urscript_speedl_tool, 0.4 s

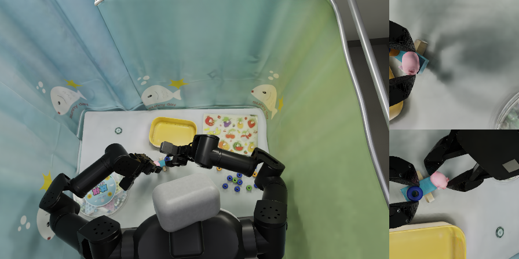R -159 1247 296, -55 83 10, 17 0 99, 25. L -219 1265 271, 17 97 20, -77 0 64, 38. Camera 1325, -2 94 34, 100 2 0

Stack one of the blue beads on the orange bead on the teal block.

speedl(in_tool([0.003, -0.001, 0.000, 0.00, 0.00, 0.00]), a=5) # right
rq_move(151) # right
speedl(in_tool([0.000, 0.000, 0.000, 0.00, 0.00, 0.00]), a=5) # left
rq_move(177) # left
